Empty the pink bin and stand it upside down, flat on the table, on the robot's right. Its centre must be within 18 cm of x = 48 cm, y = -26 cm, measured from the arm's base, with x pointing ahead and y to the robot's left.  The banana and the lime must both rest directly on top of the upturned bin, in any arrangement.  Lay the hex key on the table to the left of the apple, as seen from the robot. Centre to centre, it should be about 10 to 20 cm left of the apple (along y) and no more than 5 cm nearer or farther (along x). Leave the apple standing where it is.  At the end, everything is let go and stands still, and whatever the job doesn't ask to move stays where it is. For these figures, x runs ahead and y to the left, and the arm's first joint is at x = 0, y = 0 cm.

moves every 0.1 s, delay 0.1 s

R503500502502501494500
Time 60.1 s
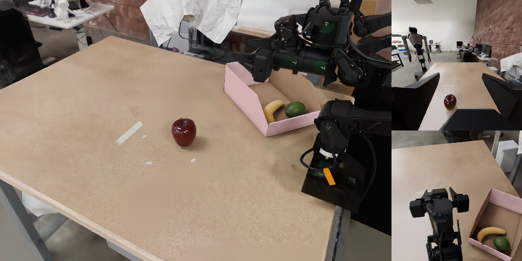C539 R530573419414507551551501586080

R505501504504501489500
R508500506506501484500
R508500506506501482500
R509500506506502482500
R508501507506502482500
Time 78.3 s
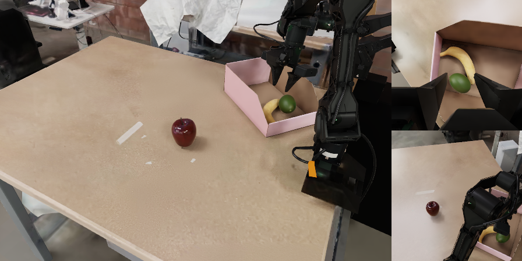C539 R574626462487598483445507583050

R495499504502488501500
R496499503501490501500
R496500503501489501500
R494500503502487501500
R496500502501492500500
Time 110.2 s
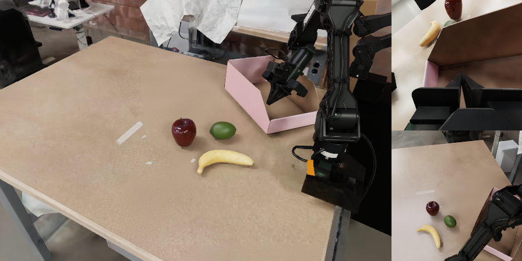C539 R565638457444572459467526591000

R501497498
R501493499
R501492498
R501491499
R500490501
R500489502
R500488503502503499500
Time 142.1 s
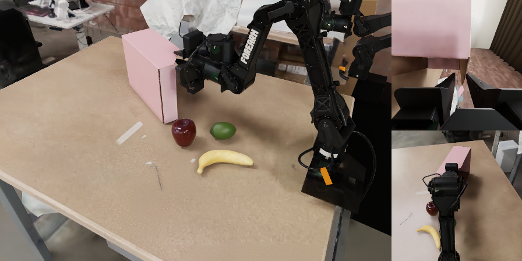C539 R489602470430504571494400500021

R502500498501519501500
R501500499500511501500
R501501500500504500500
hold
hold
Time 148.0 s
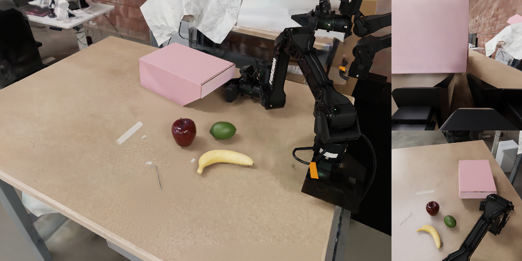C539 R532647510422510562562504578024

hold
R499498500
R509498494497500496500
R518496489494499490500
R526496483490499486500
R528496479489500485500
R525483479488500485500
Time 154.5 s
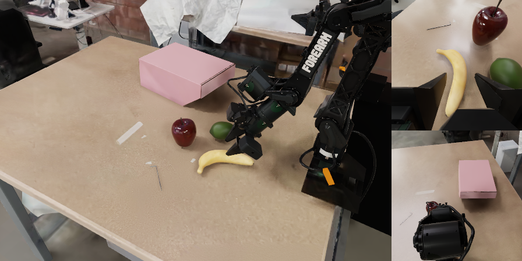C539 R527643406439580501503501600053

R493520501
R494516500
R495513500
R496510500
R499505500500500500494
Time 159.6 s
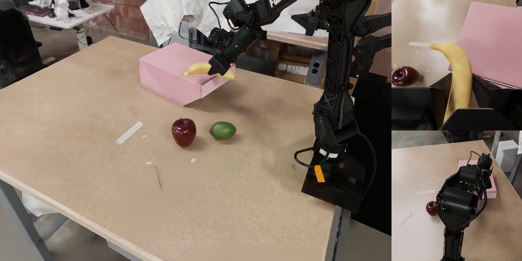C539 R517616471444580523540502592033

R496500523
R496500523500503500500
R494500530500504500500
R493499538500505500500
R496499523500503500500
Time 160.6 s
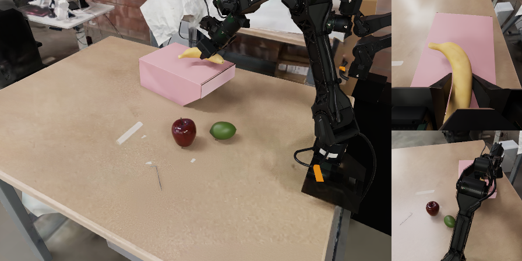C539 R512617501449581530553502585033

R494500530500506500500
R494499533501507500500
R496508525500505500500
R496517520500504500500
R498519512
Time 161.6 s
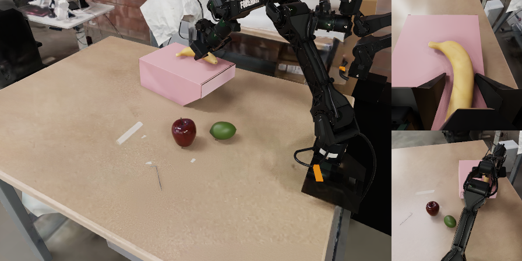C539 R509624515452580536561502579056

R501502499
R501502499
R501502500
R502493498
R504486497
R507478495
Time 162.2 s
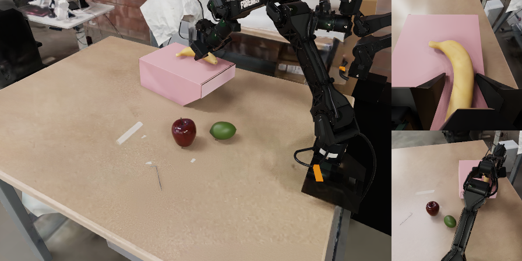C539 R510624514453581535562502579057

R506470495
R506470495
R506472495
R503482497
R500492499
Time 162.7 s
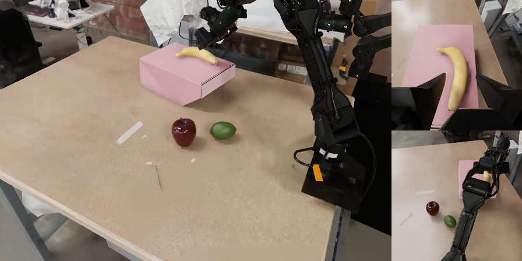C539 R513612512453581535562502578057

R499498500
R499498500
R499497500
R499497500
R499498500
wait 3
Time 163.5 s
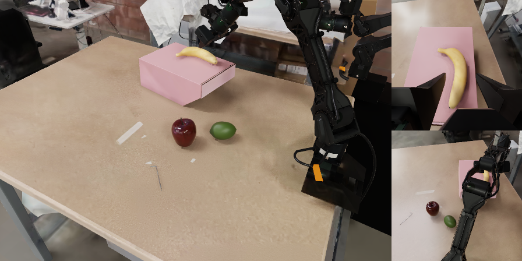C539 R513611512453581535562502578057

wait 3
R503504488500497500500
R505505476500494500500
R508508467499492500500
R509509465500491499500
R509509464500491500500
R508508464500491500507
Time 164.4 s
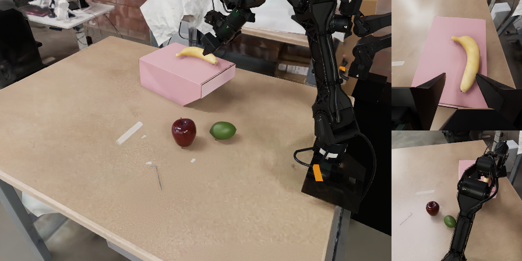C539 R516613499449580530553502585057

R508508464500491500507
R509508464500491500500
R507505477500495500500
R506505477500495500500
R507506470500493500500
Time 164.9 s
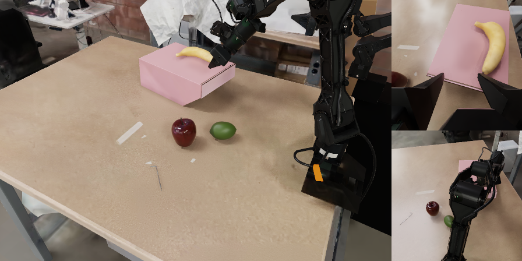C539 R520615483444580523541502591064

R509509463500491500500
R506506476500494500500
R506506477500494500505
R508506471500493500505
R509509463500491500500
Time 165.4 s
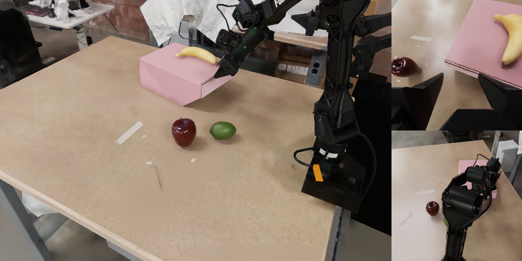C539 R523618469442580516530503595067

R505505476500494500500
R505505477500494500500
R507506471500493500500
R510509463500491499500
R506505477500494500500
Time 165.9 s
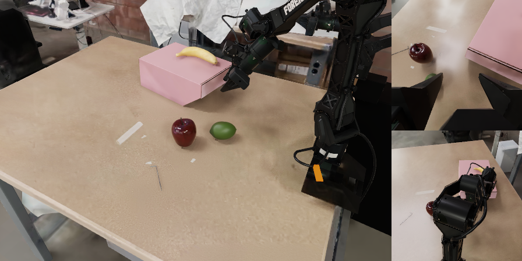C539 R527621454440580508517503598068

R506505477500494500505
R507506473500493500505
R507507471500493500500
R505505477500494500500
R505504482500496500500
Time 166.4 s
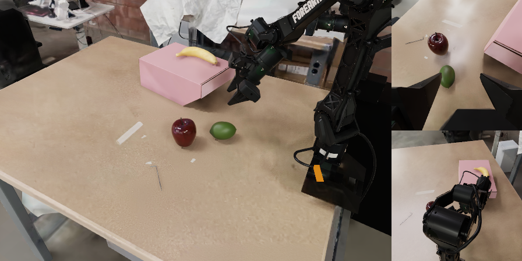C539 R530623442439579501506503600073

R504503486500497500500
R503503488500497500500
R503503490
R502502491500498500500
R502502493
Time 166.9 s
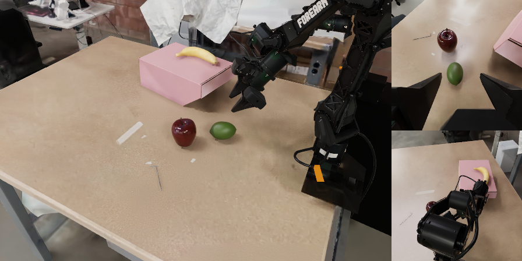C539 R532624435439579498501502600073

R501501495
R502502495500499499500
R501501495500498500500
R502502495
R502501497
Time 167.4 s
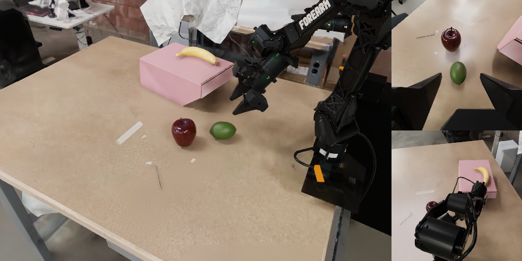C539 R532624433439579497498502600073

hold
hold
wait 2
R497510499
R494519500
R491529499
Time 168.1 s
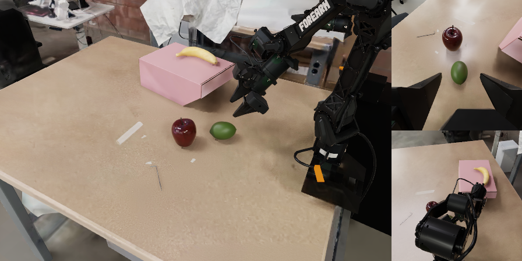C539 R532627432439579497497502600073

R489532500
R492522499
R493518500
R493519501
R493520500
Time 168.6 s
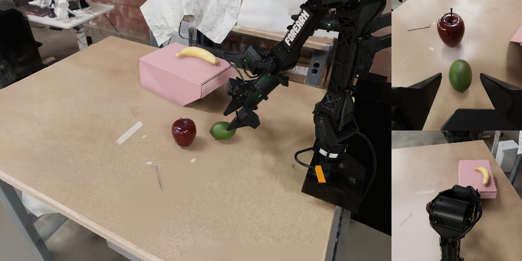C539 R528639432439579497497502600073

R496513500
R497511500
R497510501
R497509500
R497507500
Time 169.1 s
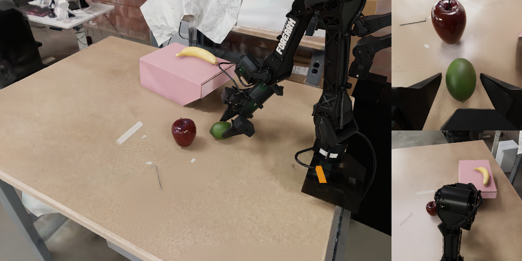C539 R526645432439579497497502600073

R497506501
R498506500
R498505500
R498505500
R498505500
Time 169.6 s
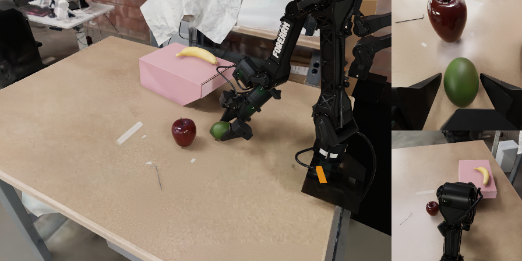C539 R525648432439579497497502600073

R499503500
hold
hold
hold
R500500501500500500494
R500500500500500500494
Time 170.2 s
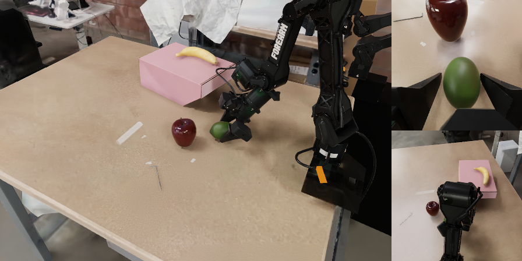C539 R524649432439579497497502600072

R500500500500500500488
R500500500500500500488
R500500500500500500488
R500500500500500500488
R500500500500500500488
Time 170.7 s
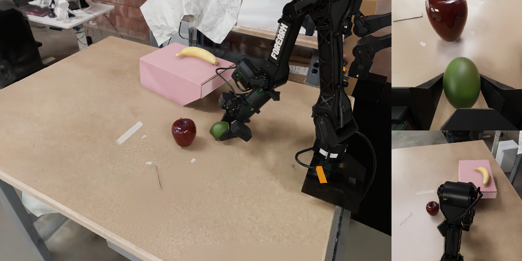C539 R524649432439579497497502600058

R500500500500500500494
R500500500500500500494
R501497500500500500494
R502494500500500500504
R503492500
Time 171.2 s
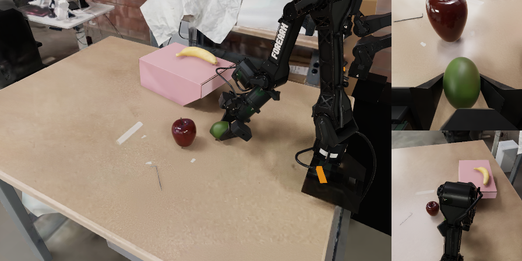C539 R525649432439579497498502600058

R503492500
R502495500
hold
hold
hold
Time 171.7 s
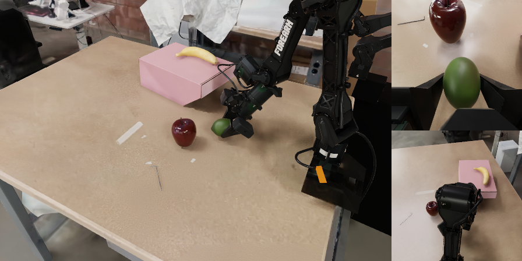C539 R525646432439579497498502600058

R503488500
R508478500
R509469502
R509466503
R502460511500504500500
R496456518500508500500
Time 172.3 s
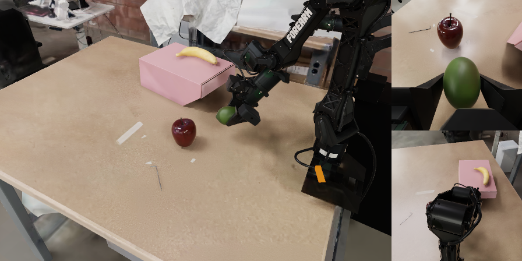C539 R529634433439579497498502600058

R488454526500512500500
R485455531500513500500
R483466532500512500500
R484478532500510500500
R485485531500509500500
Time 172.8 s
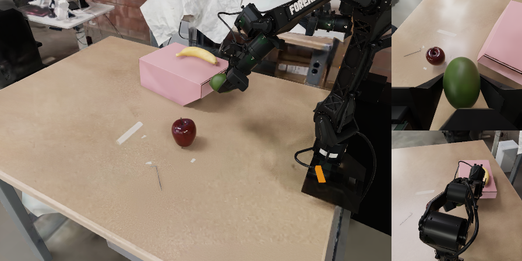C539 R522614447440579509517502599058

R491490519500506500500
R489496520500505500500
R485500527499506500500
R482498534500508500500
R489498522500505500500
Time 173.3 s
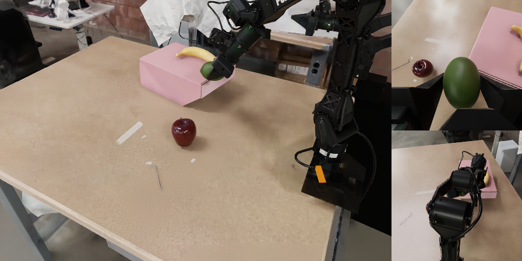C539 R515612459442580515528502596058

R489500521500505500500
R486500528500506500500
R483500534500508500500
R490500522500505500500
R489500521500505500500
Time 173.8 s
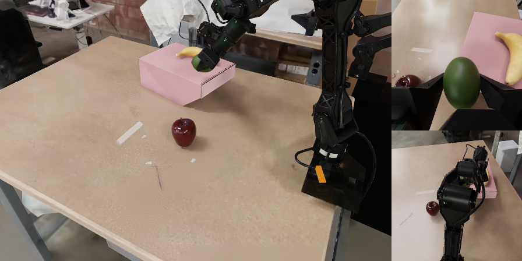C539 R509612472444580521538502592058

R486500527500507500500
R482499533500508500500
R489500521500506500500
R489500521500507500500
R486501528500510500500
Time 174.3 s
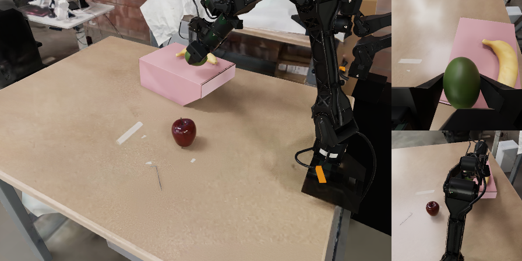C539 R502612484447580527547502588058

R484500531500511500500
R487508525500509500500
R490517519500507500500
R495520511500504500500
R498518504
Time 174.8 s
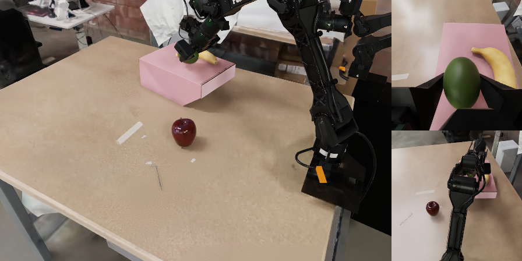C539 R496617496452581535560501580058

R500509501500500500522
R500504500499500500522
R500500500500500500515
hold
hold
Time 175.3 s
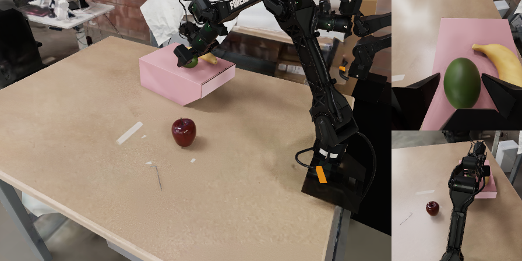C539 R496621496452581535560501580078

hold
hold
R503487498
R507476495
R511461492
R514453491
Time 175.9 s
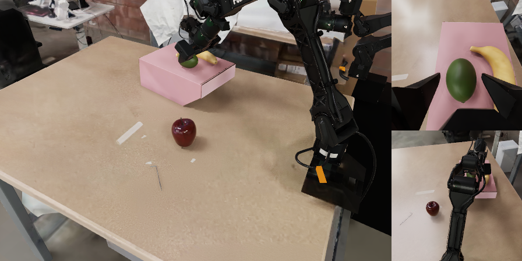C539 R498614495452581535561501579078

R513455491
R511459492
R506479495
R502493499
hold
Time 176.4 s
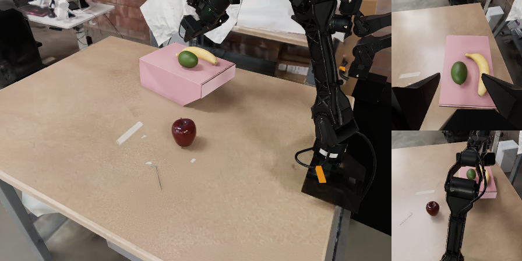C539 R502596492452580535561501579078

hold
hold
hold
hold
hold
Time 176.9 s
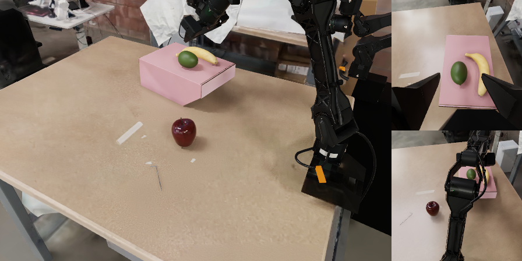C539 R502596492452580535561501579078

hold
hold
hold
hold
hold
